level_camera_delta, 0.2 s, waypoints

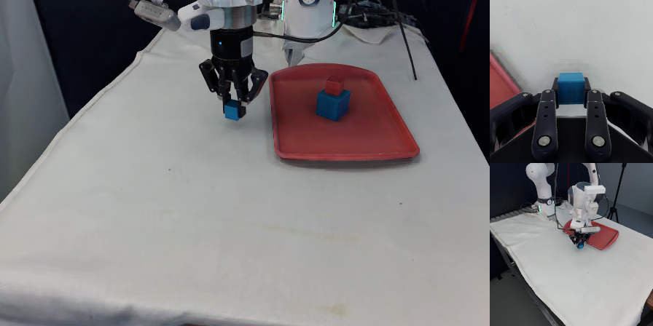R -29 401 709, 0 100 0, -87 0 49, 29. Camera 447, -1 60 80, 100 2 0

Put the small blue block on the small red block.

R503479501501500500471
